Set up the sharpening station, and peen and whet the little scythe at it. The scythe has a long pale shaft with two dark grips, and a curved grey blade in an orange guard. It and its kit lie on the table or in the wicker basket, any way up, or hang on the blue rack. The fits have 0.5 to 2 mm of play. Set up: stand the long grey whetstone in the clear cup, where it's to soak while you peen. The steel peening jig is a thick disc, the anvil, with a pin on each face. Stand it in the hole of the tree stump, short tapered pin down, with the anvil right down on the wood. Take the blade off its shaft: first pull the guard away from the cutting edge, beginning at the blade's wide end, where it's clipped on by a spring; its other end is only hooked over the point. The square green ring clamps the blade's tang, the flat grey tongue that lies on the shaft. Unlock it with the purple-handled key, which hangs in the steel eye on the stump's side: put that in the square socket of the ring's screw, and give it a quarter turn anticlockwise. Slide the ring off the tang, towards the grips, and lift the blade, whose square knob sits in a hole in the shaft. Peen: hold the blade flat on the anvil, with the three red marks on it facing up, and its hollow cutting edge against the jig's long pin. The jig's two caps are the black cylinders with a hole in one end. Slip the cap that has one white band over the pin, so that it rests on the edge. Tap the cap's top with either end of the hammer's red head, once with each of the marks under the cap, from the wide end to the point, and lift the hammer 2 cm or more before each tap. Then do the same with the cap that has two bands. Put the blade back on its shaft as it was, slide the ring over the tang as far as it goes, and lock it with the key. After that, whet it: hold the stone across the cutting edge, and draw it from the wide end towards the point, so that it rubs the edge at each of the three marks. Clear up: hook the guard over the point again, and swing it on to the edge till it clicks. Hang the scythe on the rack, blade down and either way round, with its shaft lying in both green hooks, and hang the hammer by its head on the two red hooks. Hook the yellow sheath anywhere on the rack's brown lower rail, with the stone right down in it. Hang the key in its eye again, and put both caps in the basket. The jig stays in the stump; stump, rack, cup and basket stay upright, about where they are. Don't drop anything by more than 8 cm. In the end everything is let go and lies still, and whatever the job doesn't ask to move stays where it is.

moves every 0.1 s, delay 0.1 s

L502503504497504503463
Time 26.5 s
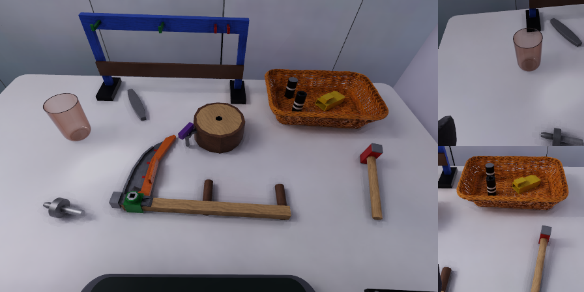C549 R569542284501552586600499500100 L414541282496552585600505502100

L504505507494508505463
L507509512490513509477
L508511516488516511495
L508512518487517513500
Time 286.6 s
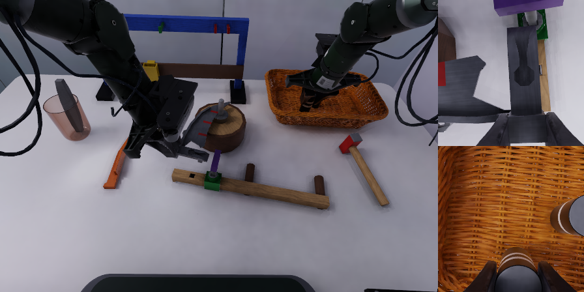C549 R559593369498595531600501505026 L479588324535594496475505403024

R504505502
R504505502
R504504502
R504502502
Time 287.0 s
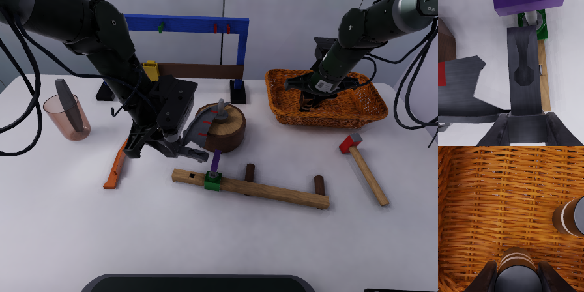C549 R559595369497595532600501505026 L479588324535594496475505403024

R504501501
R504501501500501499520
R504501501500501499520
R504501501500501499517
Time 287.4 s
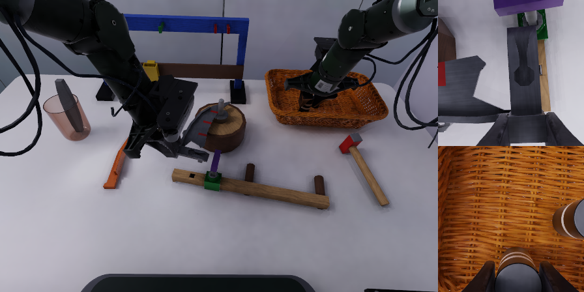C549 R559595370498595532600501505035 L479588324535594496475505403024

R503500501
R502500501
hold
hold
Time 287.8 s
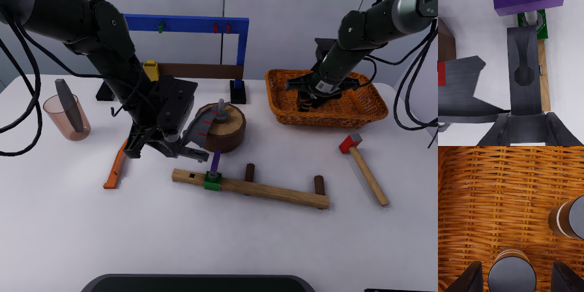C549 R559596370498595532600500504044 L479588324535594496475505403024

hold
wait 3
R500499500500500500511 L495495502
R500499500500500500511 L490489505
R501485495500500500506 L484487503500498501490
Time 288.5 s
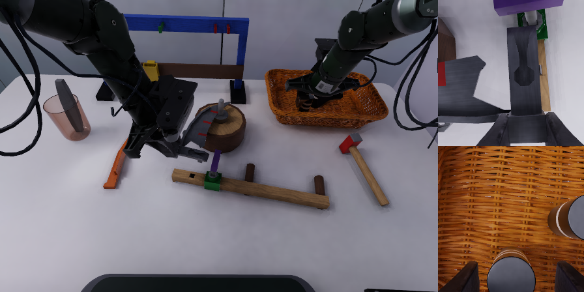C549 R559596370499595532600500504052 L478588323535594495475504403024

R501471491 L479486501500495501490
R501472490 L482488503501493501490
R497473481498494499500 L474494496501487502490
R493476471496488498500 L466498489500481503490
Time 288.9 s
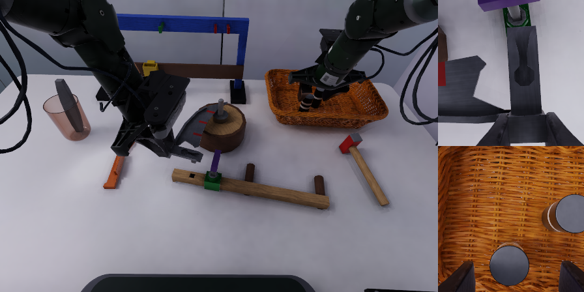C549 R560589369499594533600500504055 L475585321534594493473503404024

R493483473495489498500 L471499493500482503490
R491491472495487498500 L470503494501480502490
R488498470495484498500 L468508493502479502490
R488500471495484497500 L469509494502479502490
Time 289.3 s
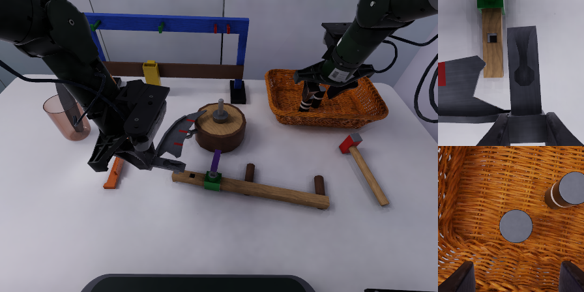C549 R559585362498595530599498515055 L467586313532595494485498401024

R488501471494484497500 L470513493501479502490
R487501471495483497500 L470516492501478502490
R488502471495484497500 L470517493501478502490
R486504467494481497500 L479510499502483501490
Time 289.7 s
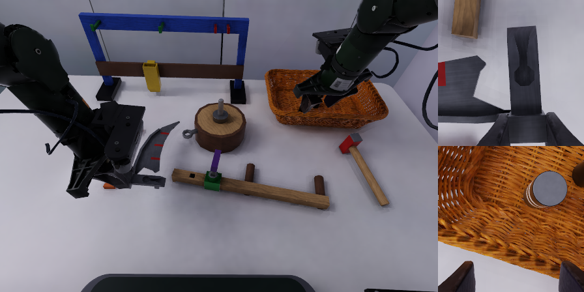C549 R556586354496597524594495532055 L458591307529596497501496400024

R485505463493478497500 L488503506503487501490
R484506459493476497500 L494498511504490500490
R484507458493475497500 L495497512503491500490
R484507458493475497500 L494498510503492500490
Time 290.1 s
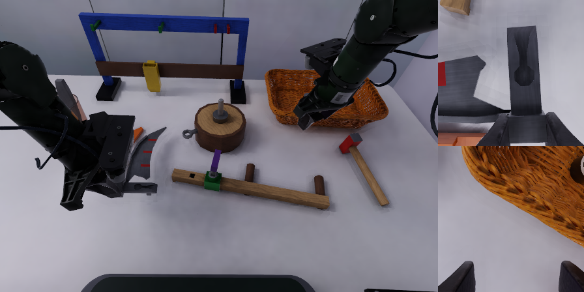C549 R553588344495598517584495553055 L455593305528596498508496400024

R484507459493475497500 L494498510503493500490
R485507459493475497500 L495498508503494500490
R485507458493475497500 L497499505502497500490
R485507457493475497500 L498499502
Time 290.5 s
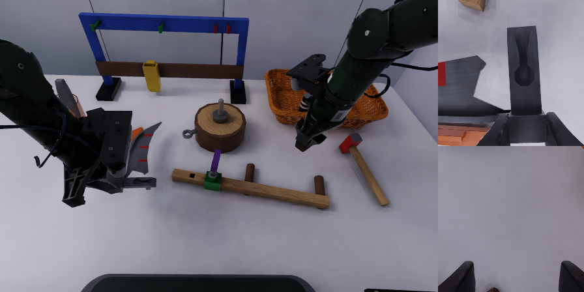C549 R548591332495599510567496574055 L454593307528596502513498401024

R485508457493475496500
R486507459493476496500
R489506464494479497500
R492504469495482497500
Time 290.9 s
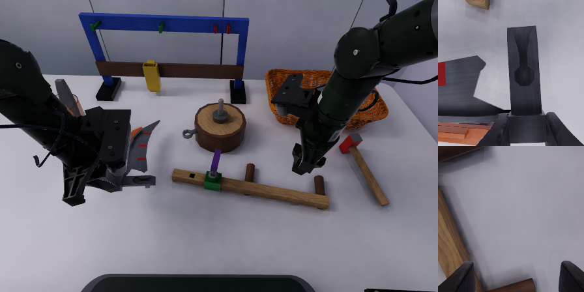C549 R543594321497600503546499589055 L454593307528596503514499401024

R496502478496488498500
R497501481496490498500
R497501483496491498500
R497501482496491498500
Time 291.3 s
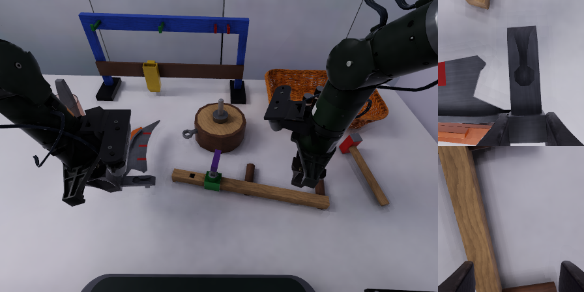C549 R541595316498600500534501594055 L454593307528596503514499401024

R498501482497491498500
R498501483497492498500
R498501484497492498500
R498500485497492499500
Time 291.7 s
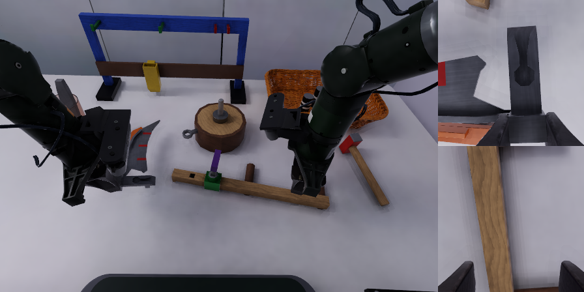C549 R540596312500600498527502596055 L454593307528596503514499401024

R499500486497493499500
R501499488497495499500
R501499490498497499500
R501498492498498499500
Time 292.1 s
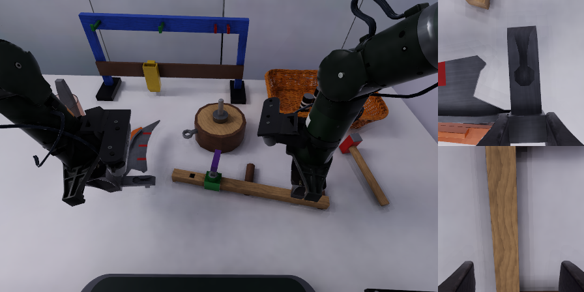C549 R539597311501600497522503597055 L454593307528596503514499401024

R501498492
R501498493
R501498493
R501499494
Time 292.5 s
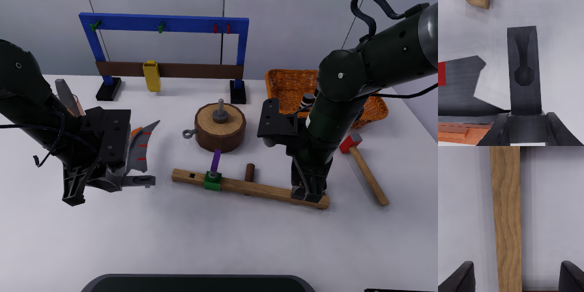C549 R539596310501600496522503598055 L454593307528596503514499401024

R501499495
R501500497
hold
hold
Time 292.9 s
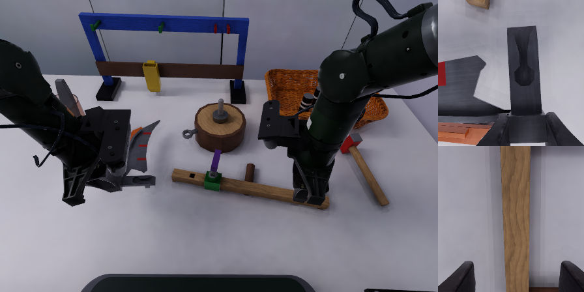C549 R539596309502600495521504598055 L454593307528596503514499401024

hold
hold
R500509500500500500481
R499516501500500500481
R499519501500500501490
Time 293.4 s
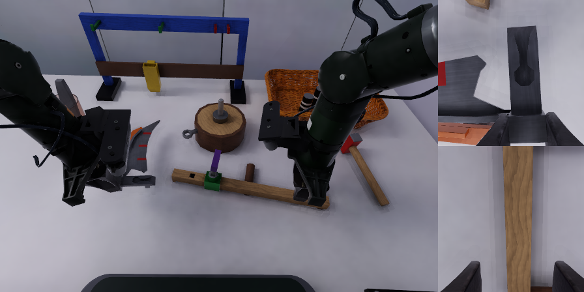C549 R540597308502600495521505598042 L454593307528596503514499401024

R498520502
R498518502
R498516502
R498512502
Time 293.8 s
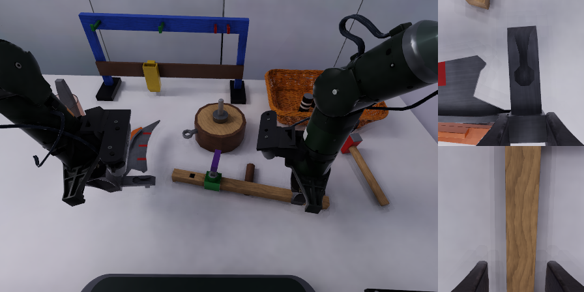C549 R540602308502600495519505598037 L454593307528596503514499401024

R499511502
R499511501
R499513501
R499513501
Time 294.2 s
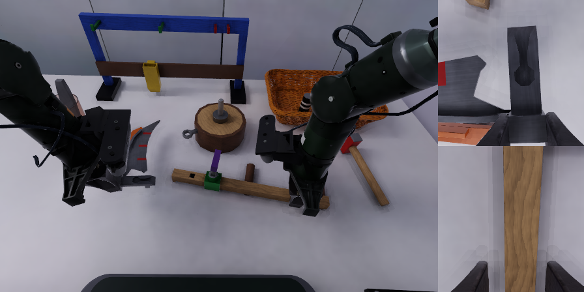C549 R540604308502600495519505598037 L454593307528596503514499401024

R499510501
R499507501
R499505501
R499504501
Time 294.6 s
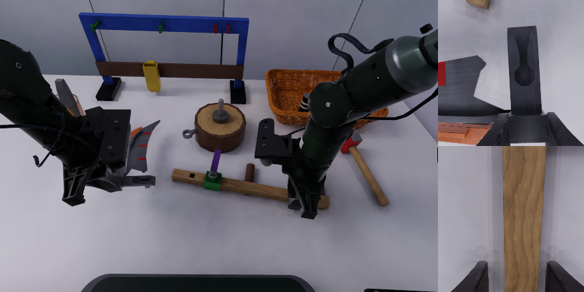C549 R539606308502600495519505598037 L454593307528596503514499401024

R499504501
R500503501
R500502501
hold
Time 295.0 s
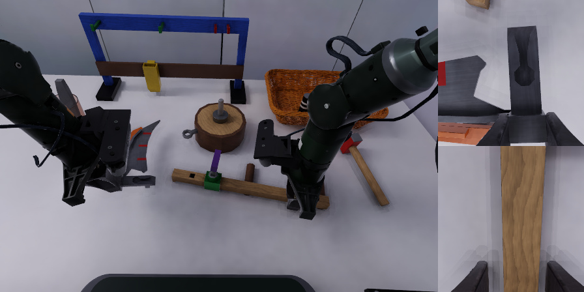C549 R539607308501600495520505598037 L454593307528596503514499401024

hold
hold
hold
R500500500500500500463
R500500500500500500463
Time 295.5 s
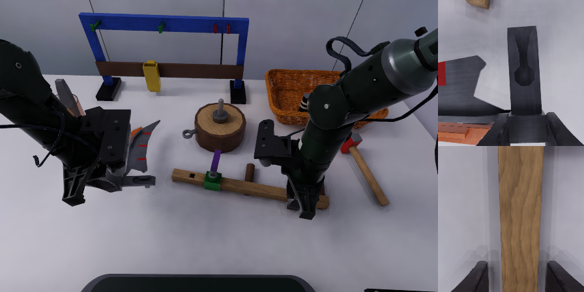C549 R539607308501600495520505598030 L454593307528596503514499401024

R500500500500500500478
R500500500500500500481
R500500500500500500481
R500500500500500500481
hold
R500501500
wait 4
R495500500500497500490
R491499500500495500490
R486499501500492500490
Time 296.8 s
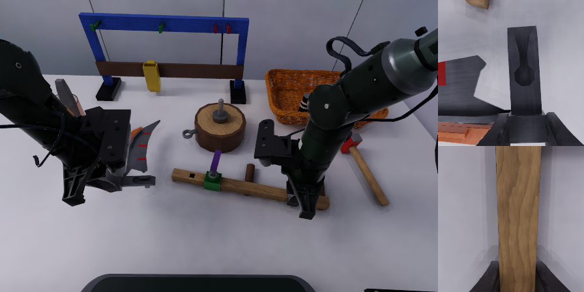C549 R539607308501600495520505598020 L454593307528596503514499401024

R481498502500490500490
R478498502500488500490
R478498501500488499490
R478498500500488499490
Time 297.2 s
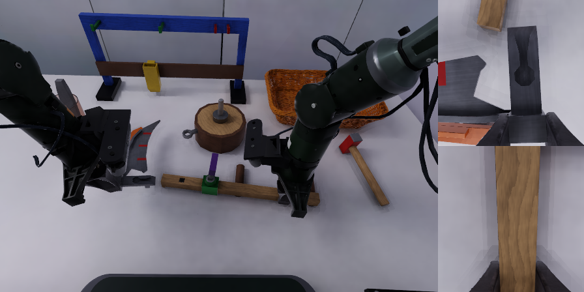C549 R534607309501600496512504599020 L454593307528596503514499401024

R479498500500488499490
R479498501500487499490
R481498501500488499490
R486499500500490499490
